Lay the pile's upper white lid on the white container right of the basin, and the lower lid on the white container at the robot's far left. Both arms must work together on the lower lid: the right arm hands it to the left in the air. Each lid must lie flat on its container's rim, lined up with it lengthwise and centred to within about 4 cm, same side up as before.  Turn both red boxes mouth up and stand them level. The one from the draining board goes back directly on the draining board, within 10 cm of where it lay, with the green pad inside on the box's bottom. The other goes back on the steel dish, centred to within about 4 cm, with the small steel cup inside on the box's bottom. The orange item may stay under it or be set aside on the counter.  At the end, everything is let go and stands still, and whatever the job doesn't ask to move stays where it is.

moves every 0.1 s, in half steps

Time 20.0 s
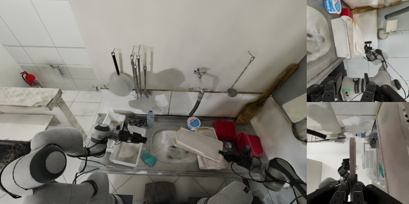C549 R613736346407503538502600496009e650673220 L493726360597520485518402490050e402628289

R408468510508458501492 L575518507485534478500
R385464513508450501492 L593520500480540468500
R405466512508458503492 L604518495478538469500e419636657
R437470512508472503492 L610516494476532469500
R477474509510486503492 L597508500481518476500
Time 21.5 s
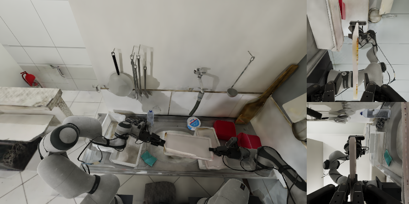C549 R597731348401501515501600500009e659677230 L523731357592501461501400499050e396650322

R500504498 L509496507
R500504498 L506498503
R500504498
R500504498
R500504498
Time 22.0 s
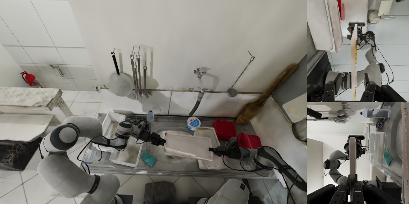C549 R597731348401501515501600500009e659677230 L524730358592500461500400501050e395652323

R500504498
R500504498
R500504498
R500504498
hold
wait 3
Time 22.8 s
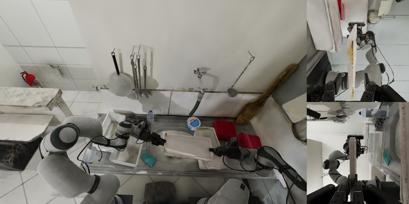C549 R597732347401502514502600499009e659676230 L524730358592500461500400500050e395652323

hold
hold
hold
L498500500500500500460
L498500500500500500460
L498500500500500500460
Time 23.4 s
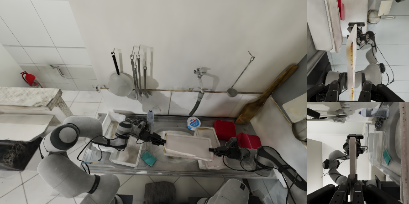C549 R597732347401502514502600499009e659676230 L524730358592500461500400501033e395652323

L498500498500500500462
L498500498500500500472
L498500498500500500481
L500500498500500500490
L500500498500500500492
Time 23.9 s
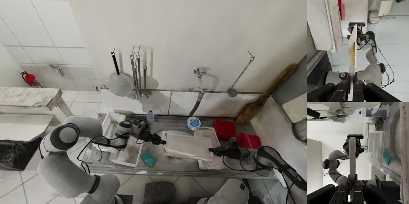C549 R597731347401502514502600499009e659676230 L524730358592500462500400500008e395652323

L500500498500500500492
L500500498500500500492
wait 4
R500500502500502500540
R500500502500502500540
R500500502500502502539
R500500502500502502530
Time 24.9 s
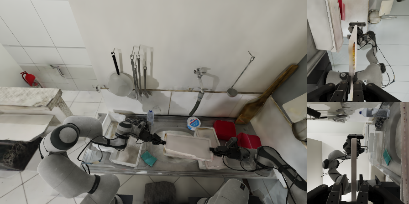C549 R597731347401502514502600500035e659676230 L524731358592500461501400500008e395651323

R500500502500502500520
R500500502498502500511
hold
hold
hold
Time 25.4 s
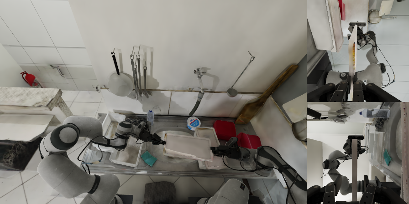C549 R597731347401502515502600500051e659676230 L524731358592500461501400500008e396651323

hold
hold
hold
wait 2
R555504507497502490500 L446500501
R609508514495502480500 L391500502500498498492
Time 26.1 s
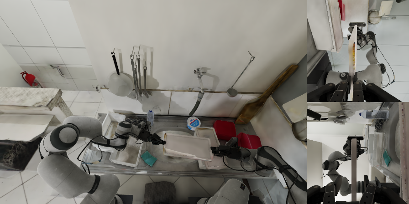C549 R599732348401503516503600499051e658675230 L522730358592500462500400501008e394651321

R632514538490506455500 L340502498500484498492
R630518552483506434500 L309508490500472500492e424462364
R611524561479506416500 L301512477500460502492e431454337
R597532566476506406500 L308514464502454502492
R595540567477502400474 L319512458502452502492
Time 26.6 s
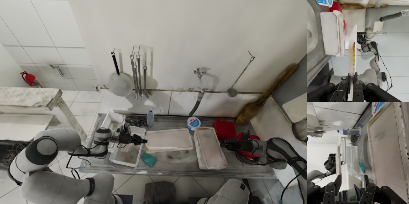C549 R621733360412540525539592490049e654661235 L488732361599497486498400501008e383646298

R599546568481498400474 L327512455501452504492
R601548564502474403477e464398599 L331514459501452506492e517450345
R602546560518452407487 L334514463501450506492e528456355
R602540560531432413500 L342516466501448506492
R602534560540424420500 L351516469501446504492
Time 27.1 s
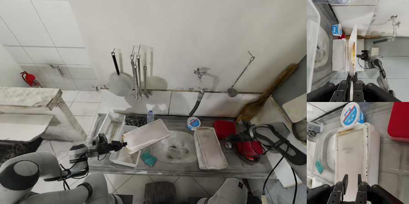C549 R636742371444581516583556507024e649645249 L454734358597499524499400500008e383639270

R602530560543420424500 L367520473500446502492
R604530559545418426500 L380522479500444502492e538482415
R603530562545416426500 L398522487500442500492e533488425
R601530564545416424500 L408524494500440500492
R592536561545414426500 L415532497498438500492
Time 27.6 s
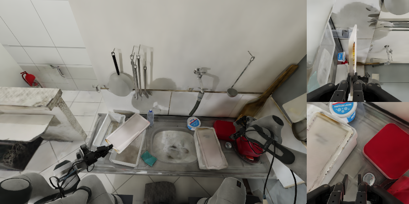C549 R653748380477595522581506559024e649644255 L431738356581498559499400499008e388637254

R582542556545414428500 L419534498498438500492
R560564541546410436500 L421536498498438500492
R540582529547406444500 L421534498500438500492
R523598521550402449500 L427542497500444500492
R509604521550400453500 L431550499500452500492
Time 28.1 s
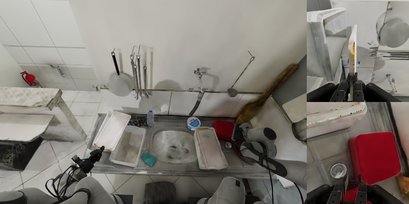C549 R665762383498591542531461586024e652648255 L415745356551500586500400500008e391638245

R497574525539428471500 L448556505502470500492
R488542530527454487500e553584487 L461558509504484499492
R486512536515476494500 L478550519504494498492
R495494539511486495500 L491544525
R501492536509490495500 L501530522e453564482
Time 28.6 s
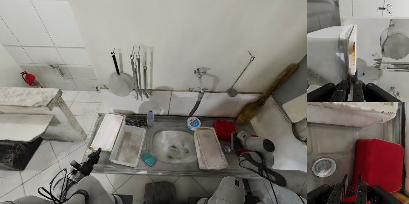C549 R664770383495586551509450586024e658657253 L408753357541500591499400501008e384647240

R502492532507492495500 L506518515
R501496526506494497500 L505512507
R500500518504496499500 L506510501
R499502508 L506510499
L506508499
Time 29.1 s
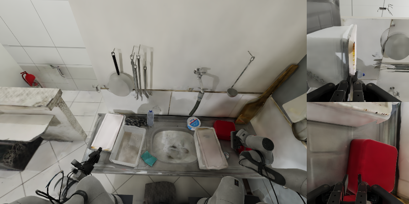C549 R664768388495584553505447585024e660659254 L408754358542499591498400500008e381651239

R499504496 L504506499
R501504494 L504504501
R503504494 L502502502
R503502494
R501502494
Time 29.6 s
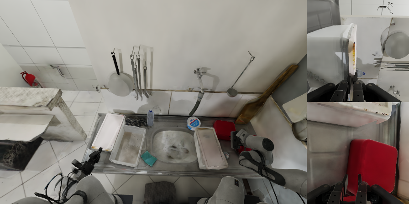C549 R664769388494584554505447584024e660659254 L408755359543499590499400499008e380653238

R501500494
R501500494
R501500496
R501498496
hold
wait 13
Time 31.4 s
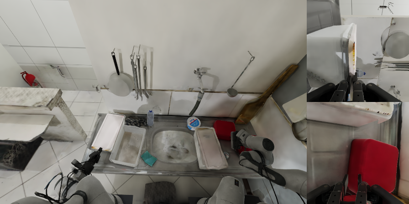C549 R664769387495585553505447585024e660659254 L408755358543499590499400500008e380652238

hold
hold
hold
R500526516 L502498500500500500532
R500552532 L500498500500500500532
R500552534 L500500500500500500531
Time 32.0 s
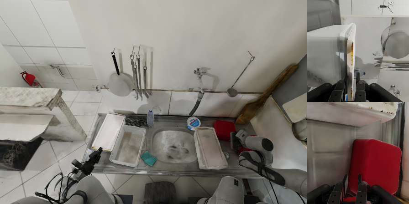C549 R664772387494586551504449586024e660659255 L409755358543499590499400500022e380652238

R503542552 L500500500500500500522
R504524564506500501500 L500500500500500500513
R507516572508502501500
R507516574508502501500
R506518560506502501500 L485498474
